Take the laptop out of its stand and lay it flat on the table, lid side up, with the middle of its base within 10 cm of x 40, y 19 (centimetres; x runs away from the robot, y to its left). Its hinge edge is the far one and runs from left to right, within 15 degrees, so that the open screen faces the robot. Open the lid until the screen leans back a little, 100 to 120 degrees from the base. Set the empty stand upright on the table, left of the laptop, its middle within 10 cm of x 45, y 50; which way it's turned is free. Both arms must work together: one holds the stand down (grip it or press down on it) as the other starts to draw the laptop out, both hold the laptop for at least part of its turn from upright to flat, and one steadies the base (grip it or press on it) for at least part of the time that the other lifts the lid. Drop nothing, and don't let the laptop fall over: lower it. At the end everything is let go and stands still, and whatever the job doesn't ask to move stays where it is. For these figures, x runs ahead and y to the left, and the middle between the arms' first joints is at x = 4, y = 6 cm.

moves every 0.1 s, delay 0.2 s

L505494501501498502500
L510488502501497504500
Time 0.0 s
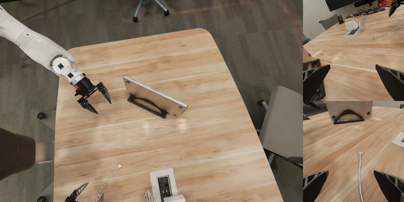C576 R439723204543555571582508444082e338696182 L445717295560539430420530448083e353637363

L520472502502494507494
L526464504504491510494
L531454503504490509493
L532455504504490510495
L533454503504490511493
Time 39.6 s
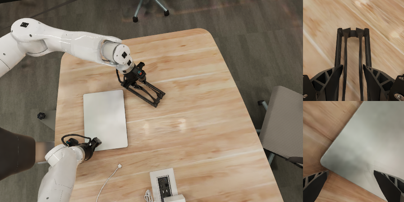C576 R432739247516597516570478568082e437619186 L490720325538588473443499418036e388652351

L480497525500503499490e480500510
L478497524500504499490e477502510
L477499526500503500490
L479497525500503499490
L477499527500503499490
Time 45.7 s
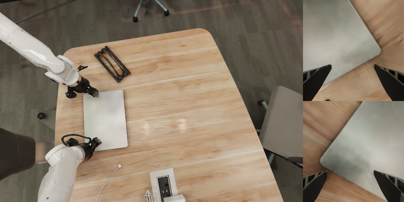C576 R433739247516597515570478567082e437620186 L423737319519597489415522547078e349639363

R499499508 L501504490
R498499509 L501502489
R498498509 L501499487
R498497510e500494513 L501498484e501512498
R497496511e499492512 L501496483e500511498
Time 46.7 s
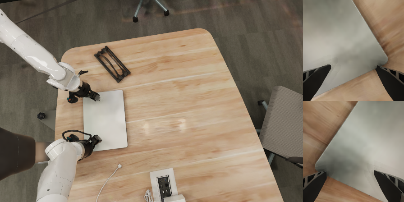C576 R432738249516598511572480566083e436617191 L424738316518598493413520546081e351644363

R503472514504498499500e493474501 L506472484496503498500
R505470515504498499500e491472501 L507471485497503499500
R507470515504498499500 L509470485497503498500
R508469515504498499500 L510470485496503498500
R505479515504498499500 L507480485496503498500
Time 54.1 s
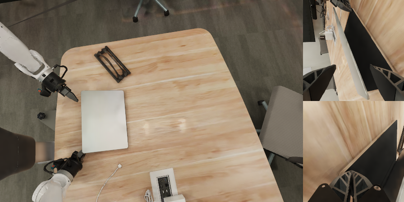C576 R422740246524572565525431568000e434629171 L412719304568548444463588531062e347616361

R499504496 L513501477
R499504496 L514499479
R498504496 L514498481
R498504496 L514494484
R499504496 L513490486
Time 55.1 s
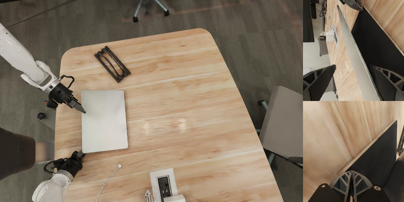C576 R422740246524572565525431568000e434629171 L424714292567549444462587530062e346620362

R498504496 L523464499e504475494
R498504496 L527463500e503478494
R498504496 L529465500
R498504496 L533466502
R498504496 L536468503
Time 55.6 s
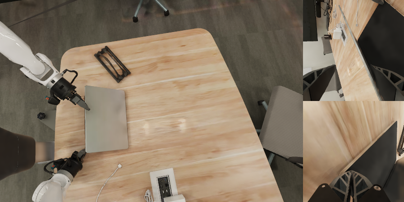C576 R422740246524572565525431568000e434629171 L435698292567549444462587530062e346612360

R498504496 L537472504500500497500
R498504496 L537476504500500497500
R498504496 L527483503
R498504496 L528485504e504525506
R498504496 L533486505e504547507
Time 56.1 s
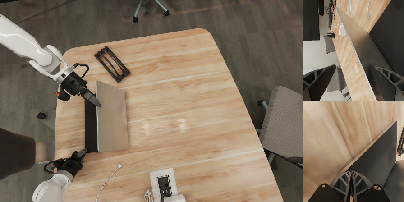C576 R422740246524572565525431568000e434629171 L450688294567548444463588531062e346621361

R498504496 L529487505
R498504496 L530489505498499498500
R498504496 L535491505
R498504496 L530490504497498497500e514560488
R498504496 L530492503498499497500
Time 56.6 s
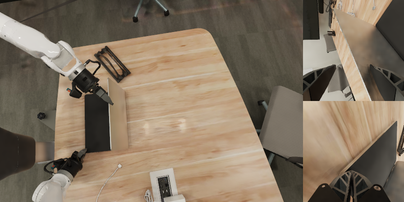C576 R422740246524572565525431568000e434629171 L465685296566549443462587532062e348645362

R498504496 L534496503
R498504496 L524496502
R498504496 L520499502
R498504496 L524503503
R498504496 L526504503
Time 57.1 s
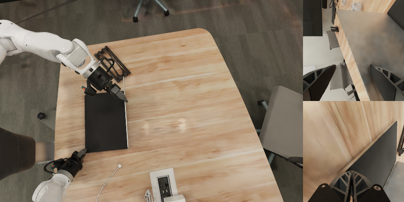C576 R422740246524572565525431568000e434629171 L477684297568547443464588530062e358664356

R498504496 L523504503
R498504496 L517504502
R498504496 L513503502
R498504496 L502496503
R498504496 L493489505
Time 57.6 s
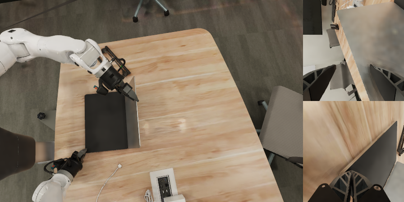C576 R422740246524572565525431568000e434629171 L488686298568547443464589530062e365668353

R498504496 L482479507
R498504496 L474473508
R498504496 L470470510
R498504496 L468470511
R498504496 L470471510
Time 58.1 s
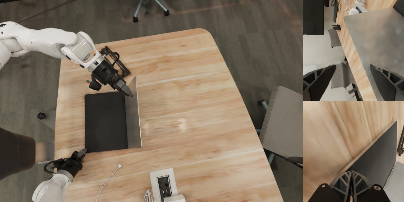C576 R422740246524572565525431568000e434629171 L478676302568546443464589529062e358660357

R498504496 L472472509e470451512
R498504496 L479480506e478460507
R498504496 L485488503
R498504496 L492494500
R498504496 L497496498
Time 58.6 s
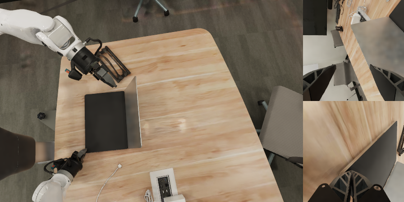C576 R422740246524572565525431568000e434629171 L466664307568547444464588530062e346643362

R498504496 L499499497
R498504496 L499500497
R498504496 L499500498
R498504496 L499499498
R498504496 L499499498
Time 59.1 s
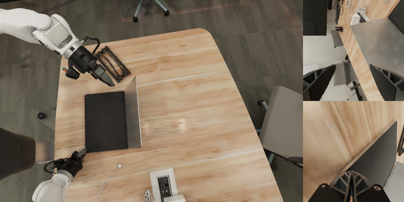C576 R422740246524572565525431568000e433625169 L466663307568546443464589530062e345643362

R498504496 L499499498
R498504496 L499499498
R498504496 L499499498
R498504496 L499500498
R498504496
R498504496
R498504496
R500489487499500500520
R502475478499500500520
R505466479500500500533
R505466480500500500522
R505466479500500500531
R505466479500500500522
R504480488500500499511
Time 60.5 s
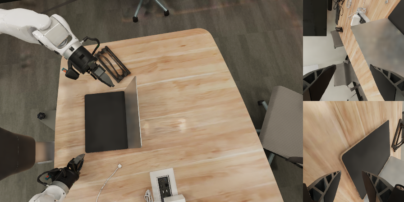C576 R423725235523573564525432569049e427610163 L466663306568546443464589530062e345643362

R502494497
hold
hold
hold
hold
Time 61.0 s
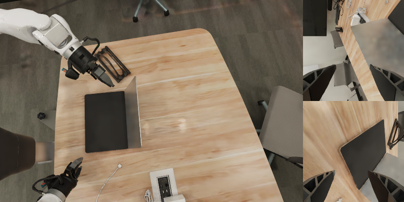C576 R424720232523573564525432569060e422601161 L466663306568546443464589530062e345643362

hold
hold
hold
hold
hold
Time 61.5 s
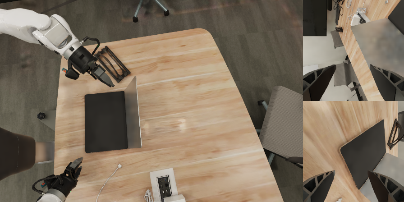C576 R424720232523573564525432569060e422601161 L466663306568546443464589530062e345643362

hold
hold
hold
hold
hold
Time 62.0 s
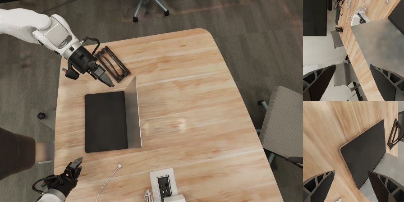C576 R424720232523573564525432569060e422601161 L466663306568546443464589530062e345643362

done
